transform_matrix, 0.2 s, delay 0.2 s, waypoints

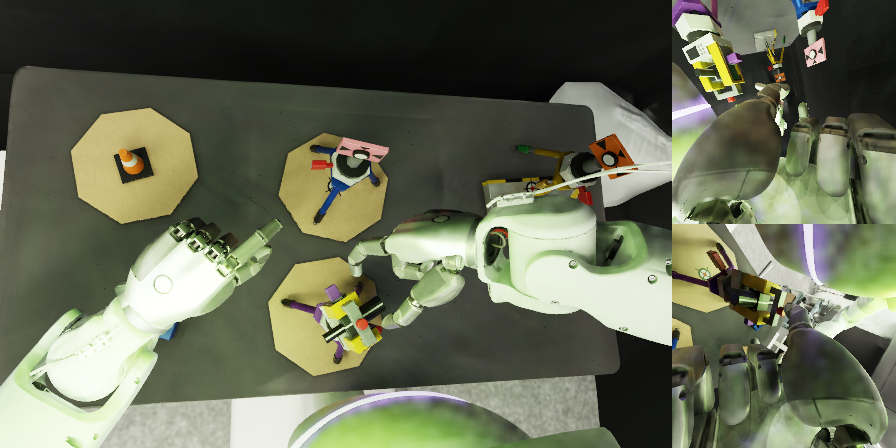R 310 -3 288, -53 34 -78, -85 -25 47, 68, tips -59 -50 202, -58 -131 201, -29 -73 101, -9 -77 96, 11 -85 87. L 393 136 303, 45 -74 -50, 55 -21 81, 30, tips -45 77 196, -45 115 195, -23 80 98, -2 81 92, 15 86 84. Camera 324 163 857, 14 -20 -97, -11 -98 19
right matrix: 0.036 -0.847 -0.530 0.310 -0.906 -0.252 0.341 -0.003 -0.422 0.468 -0.777 0.288; gripper: 0.068; thumb: -0.059 -0.050 0.202; index: -0.058 -0.131 0.201; middle: -0.029 -0.073 0.101; ring: -0.009 -0.077 0.096; little: 0.011 -0.085 0.087
left matrix: 0.701 0.553 0.451 0.393 0.641 -0.210 -0.739 0.136 -0.313 0.807 -0.501 0.303; gripper: 0.030; thumb: -0.045 0.077 0.196; index: -0.045 0.115 0.195; middle: -0.023 0.080 0.098; ring: -0.002 0.081 0.092; little: 0.015 0.086 0.084

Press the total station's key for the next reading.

right matrix: 0.049 -0.866 -0.497 0.312 -0.909 -0.245 0.337 0.008 -0.413 0.435 -0.800 0.295; gripper: 0.070; thumb: -0.059 -0.051 0.202; index: -0.057 -0.130 0.201
left matrix: 0.703 0.554 0.447 0.393 0.638 -0.212 -0.740 0.135 -0.315 0.805 -0.503 0.303; gripper: 0.032; thumb: -0.045 0.078 0.195; index: -0.044 0.113 0.194
